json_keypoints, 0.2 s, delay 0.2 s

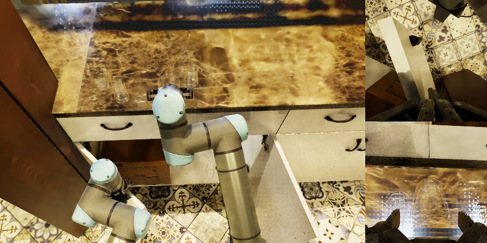R 549 21 101, 71 1 -70, -2 100 0, 87. L 313 245 -240, 10 6 -99, -46 89 1, 0. Camera -41 -1 860, 52 -2 -85, -4 -100 -1
{"right": {"points": [464.1, 19.5, 185.5, 550.5, -32.5, 101.3, 548.2, 74.5, 100.9]}, "left": {"points": [301.7, 238.3, -120.3, 308.6, 254.2, -239.4, 317.8, 236.4, -239.6]}}

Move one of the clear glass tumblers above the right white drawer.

{"right": {"points": [466.1, 23.7, 188.5, 552.5, -28.3, 104.2, 550.2, 78.7, 103.9]}, "left": {"points": [303.8, 234.2, -119.0, 312.1, 249.9, -238.1, 321.2, 232.1, -238.1]}}
